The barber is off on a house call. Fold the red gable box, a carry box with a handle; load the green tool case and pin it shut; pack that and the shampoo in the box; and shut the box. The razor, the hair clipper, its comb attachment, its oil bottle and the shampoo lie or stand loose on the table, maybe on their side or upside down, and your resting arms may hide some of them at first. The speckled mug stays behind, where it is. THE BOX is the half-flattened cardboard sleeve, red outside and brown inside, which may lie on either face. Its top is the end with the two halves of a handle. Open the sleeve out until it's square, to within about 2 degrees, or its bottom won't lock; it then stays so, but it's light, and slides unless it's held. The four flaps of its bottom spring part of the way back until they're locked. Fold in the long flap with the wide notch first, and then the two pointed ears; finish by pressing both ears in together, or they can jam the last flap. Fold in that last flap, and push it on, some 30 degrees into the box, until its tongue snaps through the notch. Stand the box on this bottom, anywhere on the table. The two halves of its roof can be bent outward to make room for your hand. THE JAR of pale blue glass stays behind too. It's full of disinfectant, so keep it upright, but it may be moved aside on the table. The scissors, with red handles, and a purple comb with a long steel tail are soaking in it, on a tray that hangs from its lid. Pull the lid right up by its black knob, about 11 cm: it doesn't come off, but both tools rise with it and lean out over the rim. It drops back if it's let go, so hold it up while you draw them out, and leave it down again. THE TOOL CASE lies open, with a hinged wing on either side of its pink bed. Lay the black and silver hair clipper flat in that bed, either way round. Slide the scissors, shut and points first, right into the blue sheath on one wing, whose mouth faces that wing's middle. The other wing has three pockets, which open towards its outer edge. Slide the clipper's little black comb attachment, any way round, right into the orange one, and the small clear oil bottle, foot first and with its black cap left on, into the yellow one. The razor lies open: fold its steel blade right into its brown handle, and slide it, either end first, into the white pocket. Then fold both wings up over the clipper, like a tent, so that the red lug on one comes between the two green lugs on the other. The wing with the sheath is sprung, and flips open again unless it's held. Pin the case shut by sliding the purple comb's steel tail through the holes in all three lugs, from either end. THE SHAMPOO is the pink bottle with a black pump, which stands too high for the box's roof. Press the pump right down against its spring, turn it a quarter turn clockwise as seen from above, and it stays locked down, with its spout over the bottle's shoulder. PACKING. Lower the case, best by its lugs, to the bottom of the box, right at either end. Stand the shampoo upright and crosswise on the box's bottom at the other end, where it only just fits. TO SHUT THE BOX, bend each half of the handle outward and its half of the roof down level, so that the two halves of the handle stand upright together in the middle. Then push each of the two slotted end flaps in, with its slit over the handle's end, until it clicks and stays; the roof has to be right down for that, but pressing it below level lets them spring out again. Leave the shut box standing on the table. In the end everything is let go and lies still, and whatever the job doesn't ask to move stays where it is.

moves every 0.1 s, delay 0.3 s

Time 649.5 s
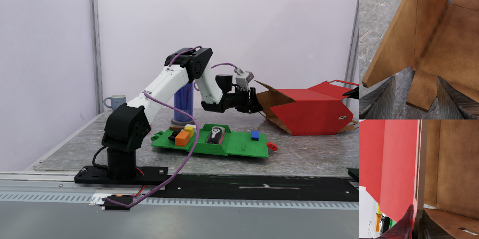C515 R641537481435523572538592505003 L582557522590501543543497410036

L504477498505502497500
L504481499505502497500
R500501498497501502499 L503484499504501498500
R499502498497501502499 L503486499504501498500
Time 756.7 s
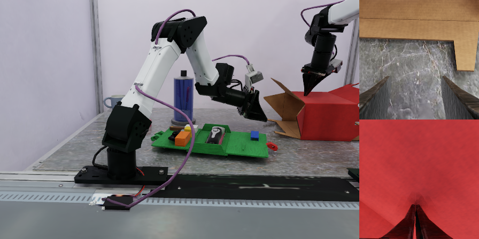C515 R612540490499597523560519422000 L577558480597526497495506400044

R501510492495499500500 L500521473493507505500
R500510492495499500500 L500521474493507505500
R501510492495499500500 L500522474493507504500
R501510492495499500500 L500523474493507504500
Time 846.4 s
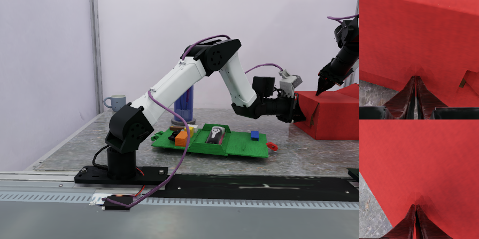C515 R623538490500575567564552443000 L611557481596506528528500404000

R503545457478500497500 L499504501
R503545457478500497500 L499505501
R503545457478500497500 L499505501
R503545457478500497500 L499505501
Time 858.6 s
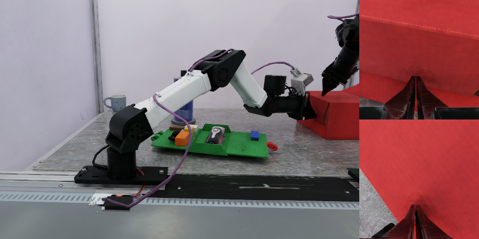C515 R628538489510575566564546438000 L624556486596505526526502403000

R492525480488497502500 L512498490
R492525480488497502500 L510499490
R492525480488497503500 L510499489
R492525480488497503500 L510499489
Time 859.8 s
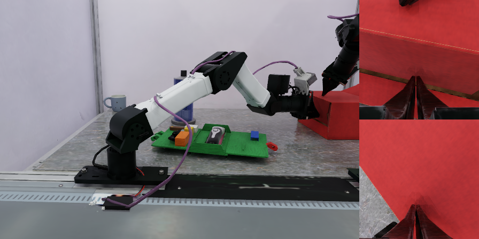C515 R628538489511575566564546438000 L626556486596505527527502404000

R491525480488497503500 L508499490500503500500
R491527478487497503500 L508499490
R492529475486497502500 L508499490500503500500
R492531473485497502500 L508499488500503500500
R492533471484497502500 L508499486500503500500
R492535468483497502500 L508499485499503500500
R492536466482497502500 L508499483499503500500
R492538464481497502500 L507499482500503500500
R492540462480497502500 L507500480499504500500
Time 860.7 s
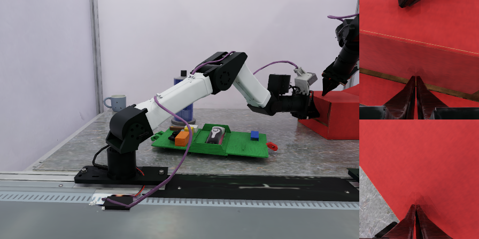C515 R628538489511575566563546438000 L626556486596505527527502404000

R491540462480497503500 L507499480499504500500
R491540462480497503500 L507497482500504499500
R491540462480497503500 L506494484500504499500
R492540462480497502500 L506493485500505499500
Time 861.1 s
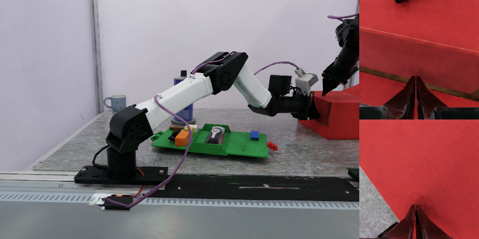C515 R628538489511575566563546438000 L626558485596507528528501404000

R492540462480497502500 L506493485500505499500
R492540462480497502500 L506493485500505499500
R491540462480497503500 L506493485500504499500
R491540462480497503500 L506491487501504498500
R491540462480497503500 L504488493501503498500
R492540462480497502500 L500485502502501497500
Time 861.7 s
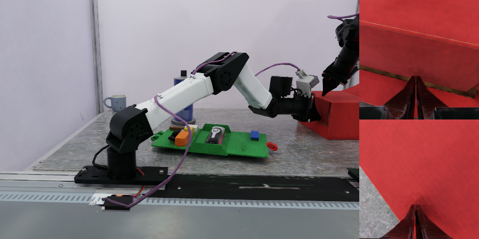C515 R628538489511575566563546438000 L627559483596508527527501404000

R492540462480497502500 L496484509502499497500
R492540462480497502500 L496485510502499497500
R491540462480497503500 L496485510502499497500
R491540462480497503500 L496486510501498497500
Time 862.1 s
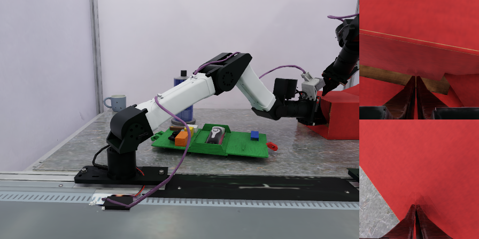C515 R628538489511575566563546438000 L629560478597509523523501403000

R491540462480497503500 L497486509501497498500
R492540462480497502500 L497486509501497498500
R492540462480497502500 L498488509502497498500
R492540462480497502500 L499489508502497498500
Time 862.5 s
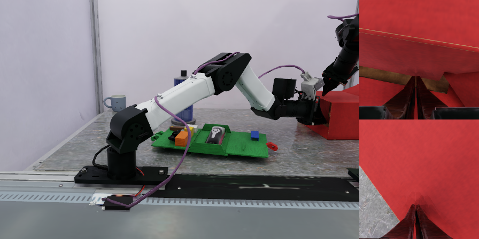C515 R628538489511575566563546438000 L628560478597508521521500402000

R491540462480497503500 L500493506501497499500
R491540462480497503500 L500496503
R491540462480497503500 L501497503
R492540462480497502500 L501497502
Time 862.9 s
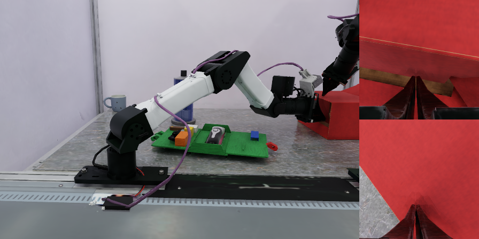C515 R628538489511575566563546438000 L628558479597507522522501402000

R492540462480497502500 L501497502
R492540462480497502500 L501497501
R491540462480497503500 L501498500
R491540462480497503500 L501498500
R491540462480497503500 L501498499
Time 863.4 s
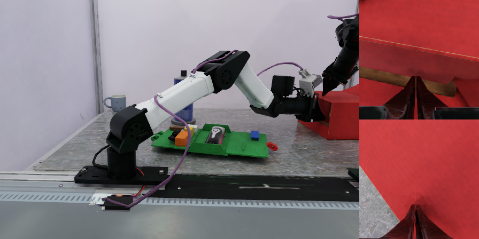C515 R628538489511575566563546438000 L628557480597507524524501403000

R492540462480497502500 L501498499
R492540462480497502500 L501498499
R492540461480497502500 L501498497
R492540459480497503500 L501498496
R492540458480497503500 L501499495
R492540457479497503500 L501499494
R492540456479497502500 L500500493
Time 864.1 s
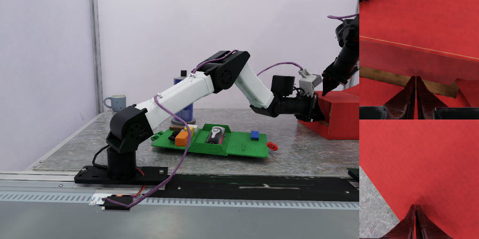C515 R628538489511574566564546438000 L628557481597507524524501403000

R492540455479497502500 L500502491
R492540456479497502500 L499504490
R492540457479497503500 L498506489
R492540459479497503500 L497508489
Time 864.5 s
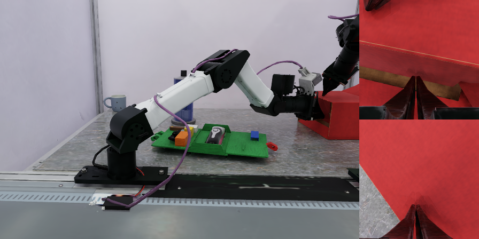C515 R628538489511574566564546438000 L627556481596506526526501403000

R492540459479497503500 L497510488500503500500
R492540459479497503500 L499511488499503501500
R492540459479497503500 L500512489499504501500
R492540459479497503500 L500513489499504501500
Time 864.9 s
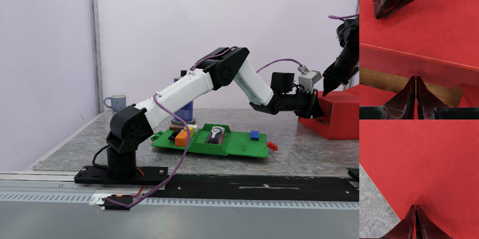C515 R628538488511574566564546438000 L627554481596505527527502404000

R492540459479497503500 L500513489499504501500
R492540460479497503500 L500513489499504502500
R492540460479497503500 L501513490498503502500
R492540460479497503500 L501513490498503503500
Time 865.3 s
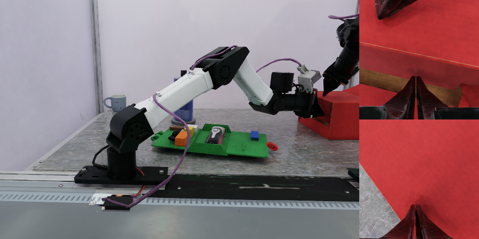C515 R628538488511574566564546438000 L626553481596504527527502404000

R492540460479497503500 L501514491498503503500
R492540460479497503500 L501513492498503503500
R492540460479497503500 L502513493498503503500
R492540460479497503500 L502512493498503503500
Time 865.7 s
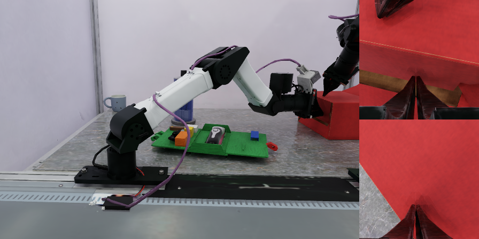C515 R628538488511574566564546438000 L626553481596503527527502404000

R492540460479497503500 L502511494498502503500
R492540460479497503500 L501511494498502503500
R492540460479497503500 L501511495498502502500
R492540461479497503500 L501511495498502502500
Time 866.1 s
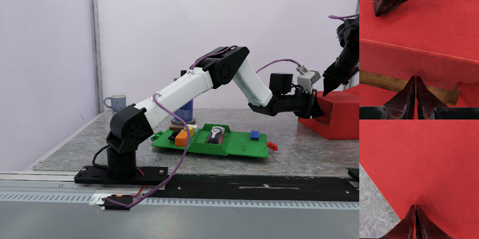C515 R628538488511574566564546438000 L626553480596503526526502404000

R492540461479497503500 L501510496498501502500
R492540461479497503500 L501510496
R492540461479497503500 L501510497
R492540461479497503500 L501509497
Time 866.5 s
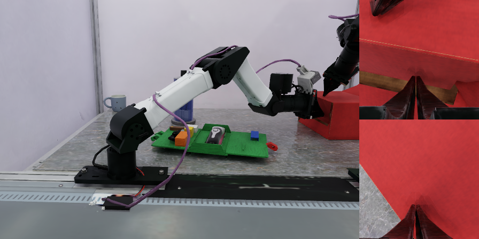C515 R628538487511574566564546438000 L626554480597503525525502403000

R492540461479497503500 L501509497
R492540461479497503500 L498508498
R492540461479497503500 L495508498
R492540461479497503500 L492507499
R492540461479497503500 L490501503
R492540462479497503500 L488493509
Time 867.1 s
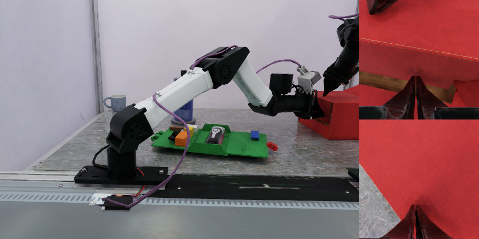C515 R628538487511574566564546438000 L626555478597505523523502403000

R492540462479497503500 L486488513502496498500
R492540461479497503500 L484487516502495498500
R492540462479497503500 L483487519502494498500
R492540461479497503500 L476487520501492500500
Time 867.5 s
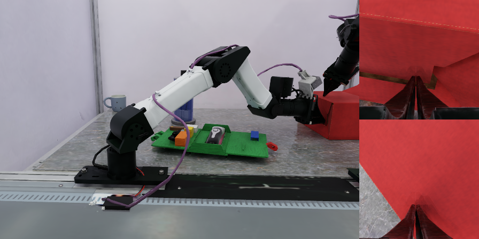C515 R628538487511574566564546438000 L625558474598508519519500402000

R492540462479497503500 L468486520501491502500
R492540462479497503500 L470489522501490503500
R492540461479497503500 L469489524501490503500
R492540462479497503500 L471493525501489504500
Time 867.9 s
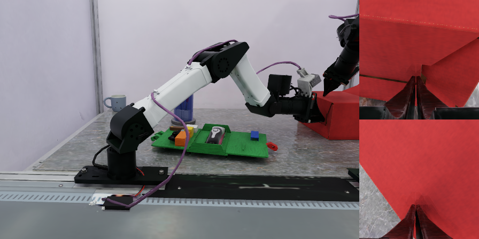C515 R628538487511574566564546438000 L622556471598509517518499402000

R492540462479497503500 L467503524500489506500
R492540462479497503500 L472507527500489506500
R492540461479497503500 L472508529500489506500
R492540461479497503500 L473509530500488506500
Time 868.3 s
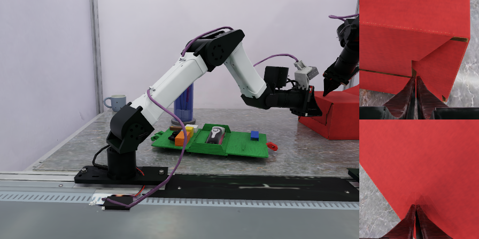C515 R628538487511574566564546438000 L618550469598509517517499402000

R492540462479497503500 L471512528499488507500
R492540462479497503500 L472511528499488507500
R492540462479497503500 L473509528499488507500
R492540461479497503500 L472510529499488507500
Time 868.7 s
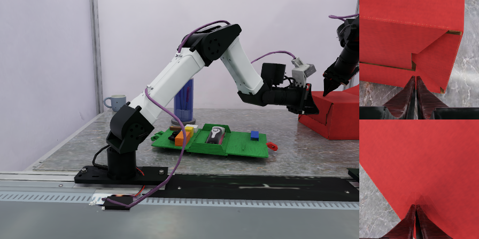C515 R628538487511574566564546438000 L615549468598511518518500402000

R492540462479497503500 L474511529499488507500
R492540462479497503500 L476513530500488506500
R492540461479497503500 L479514531500489506500
R492540462479497503500 L480516530500489506500
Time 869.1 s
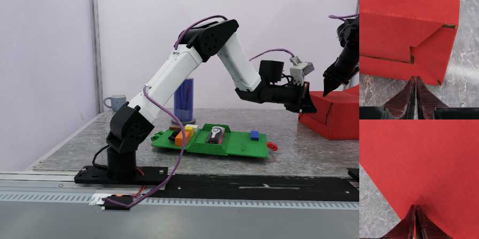C515 R628538487511574566564546438000 L612547467598512518518500402000

R492540462479497503500 L480515531500489506500
R492540462479497503500 L480515530499489505500
R492540462479497503500 L482513527499490505500
R492540462479497503500 L487511519499492503500
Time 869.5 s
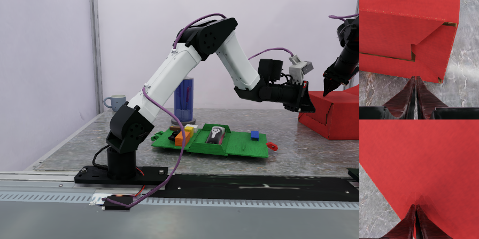C515 R628538487511574566564546438000 L612547468597513519519500402000

R492540462479497502500 L495507508500496502500
R492540461479497503500 L500504500
R492540462479497503500 L503502497
R492540462479497503500 L503502496
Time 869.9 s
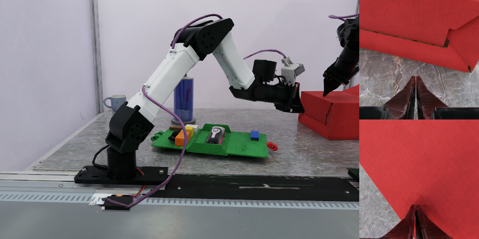C515 R628538487511574566564546438000 L606550477594517528529501404000

R492540461479497503500 L503502496
R492540462479497502500 L503501496
R492540461479497503500 L503502496
R492540462479497503500 L502502497
R492540462479497503500 L502501498
R492540462479497503500
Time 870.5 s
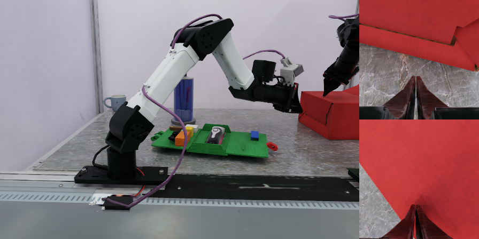C515 R628538487511574566564546438000 L606550477594517529529501404000

R492540461479497503500
R492540462479497502500
R493536465481498502500 L488497493497499500500
R494532469483498502500 L475493486495498501500
R494527473485498502500 L464487480492497501500
R494527473486498502500 L473472487495497497500
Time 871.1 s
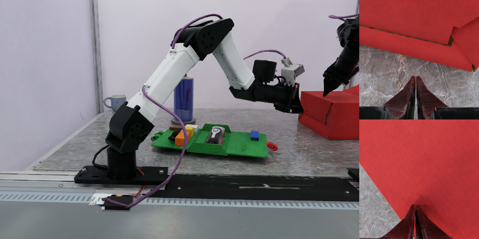C515 R628538487511574566564546438000 L606551476594518528529501404000

R494523477488498502500 L473462492495496494500
R495519481489498502500 L469467491494496495500
R496515485491498501500 L459479486490496498500
R496514485492499501500 L467483492492496498500
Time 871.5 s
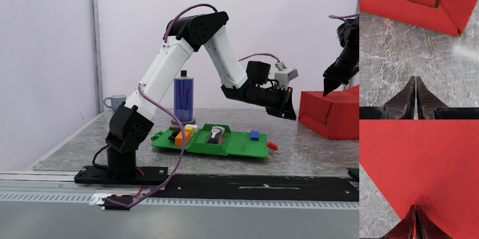C515 R628538487511574566564546438000 L597553469593524528529496404000

R497510489494499501500 L467482493491496497500
R497506492496499501500 L465486490489496498500
R498502496498499501500 L457492484486496500500
R498502496 L466491489488497499500
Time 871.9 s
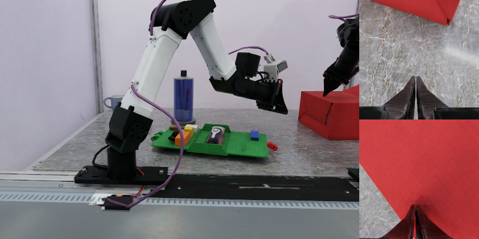C515 R628538487511574566564546438000 L587546465592524530533490406000

R498499496 L466490489488496499500
R498496495497499501500 L464494487487497499500
R497493495497499501500 L455501482484496501500
R497493496 L464499487486497501500
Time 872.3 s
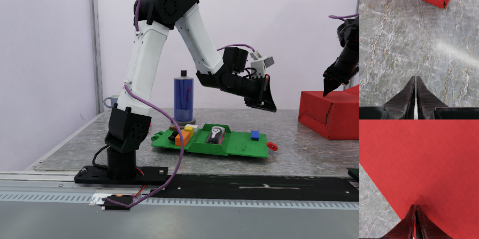C515 R628538487511574566564546438000 L576544462591527531536481409000

R498490499 L465498487486497500500
R499486501 L464500485485497501500
R499483502 L456506481482496502500
R498483504 L464504485485497502500
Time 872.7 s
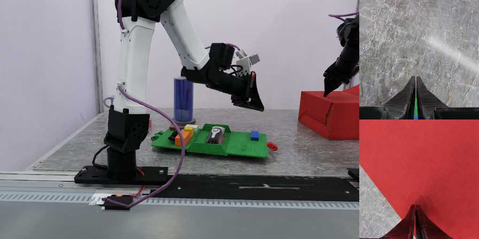C515 R628538485510577563563544436000 L565543458590530531540472413000

R502479507503495497500 L465503485485497501500
R507475510503491493500 L463506482484498501500
R511471513502488490500 L455511479481497502500
R509471515505489492500 L464508482484497502500
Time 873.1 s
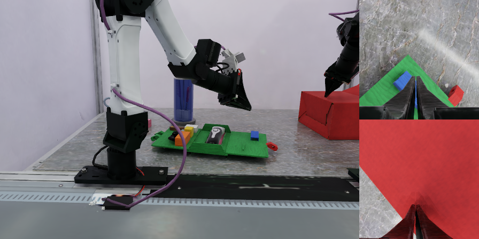C515 R627538483510580559564541435000 L554542455588534531543463418000

R512470516505489491500 L465507482483498502500
R513471514505488491500 L463510480482498502500
R515469516504487489500 L455514477479498502500
R512470516506489491500 L463513479482498502500
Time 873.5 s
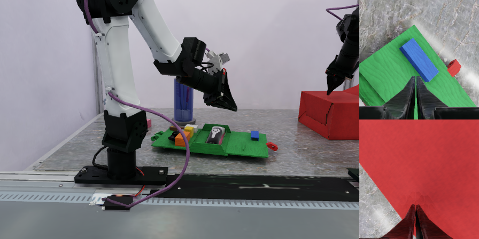C515 R629536483510583556573532440000 L542542452587539532548455424000

R514471515505488491500 L465512477481499502500
R516472515504487490500 L464513475480500502500
R520471517504486489500 L457515473478499502500
R516473516505489491500 L467514477482499502500
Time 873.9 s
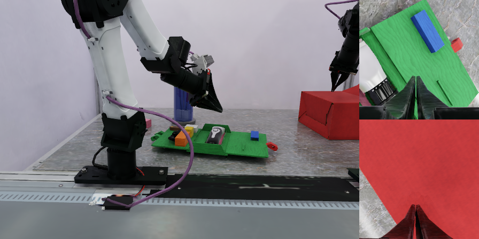C515 R632533483510584554581525446000 L531544450584543531552448432000

R520475515505488490500 L469514474482501501500
R526476516504486489500 L467515472481501501500
R528476518504486489500 L465514473481501500500
R536478520504484488500 L461512475480499500500
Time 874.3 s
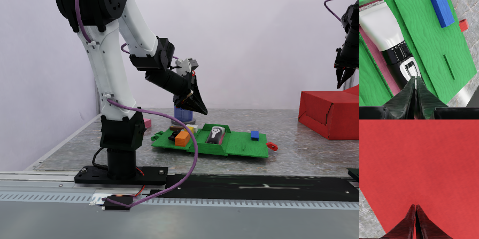C515 R636531484511585551588516455000 L520545448582549529556441443000

R540480519503483487500 L463510473480501499500
R536481518504484488500 L471506476482502498500
R537482519504484488500 L469505479482501498500
R537482518504483488500 L469504478482501497500
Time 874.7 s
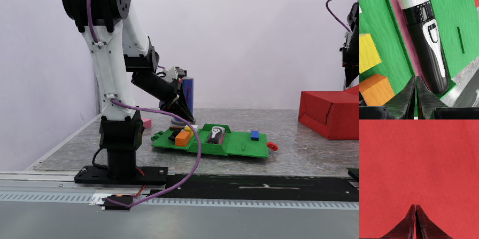C515 R646530485513587547594504467000 L506551443579557525561434456000

R535480520505484488500 L469503479482501497500
R538481520505484488500 L467505480481499497500
R537481519505485488500 L469506479481500496500
R536481520505485488500 L469506481481499497500
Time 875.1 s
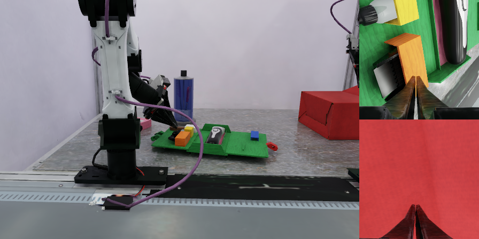C515 R657531486515588544598493481000 L494555440576562519565430470000

R528481518506488490500 L476504483484500497500
R524482516506491492500 L484505486486500498500
R521482516507493494500 L489505490487500498500
R521481516508495495500 L490507493487499498500
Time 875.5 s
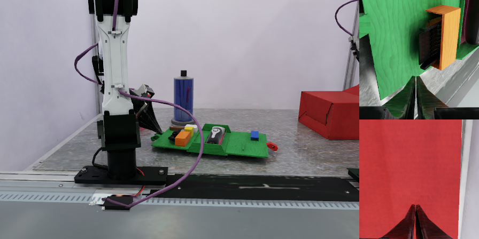C515 R667531488517589543599484493000 L484559438576564513565426482000

R520482516509496496500 L490506495487498498500
R518482515509497496500 L492504495489498498500
R515481516509497497500 L493502496490498497500
R514481517510497497500 L494501496491498497500
